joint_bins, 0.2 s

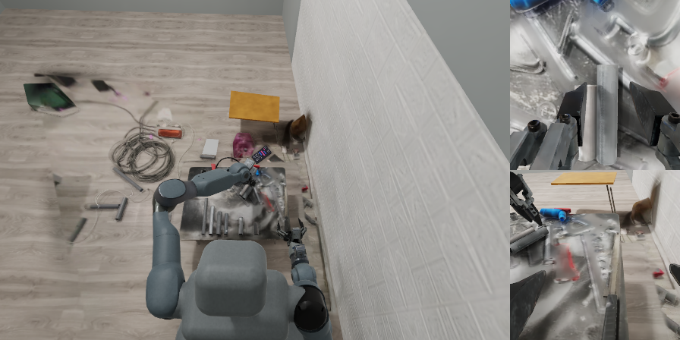R joints -102 70 30 127 15 -12 2, 409 -211 119, 94 14 -32, 15 -99 -1, 101. L joints -25 -76 86 -65 -127 40 -27, 637 -16 50, 30 -16 -94, -47 -88 0, 37. Camera -81 -47 1403, 51 1 -86, 3 -100 1

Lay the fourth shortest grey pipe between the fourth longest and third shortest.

128 128 128 128 128 128 128 255 128 128 128 128 128 128 128 96
